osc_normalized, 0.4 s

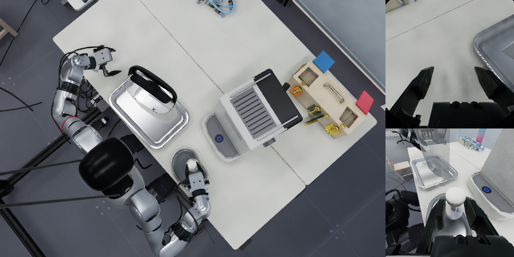R 200 -142 107, 45 81 -39, 87 -49 0, 32. L 256 374 55, 72 -25 -65, -43 -89 -13, 82. Camera 163 -183 1356, 10 11 -99, 74 -67 0

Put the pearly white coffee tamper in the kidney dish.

[-0.122, 0.004, -0.089, 0.005, -0.003, 0.121, 1.00, 0.000, 0.000, 0.000, 0.000, 0.000, 0.000, -1.00]
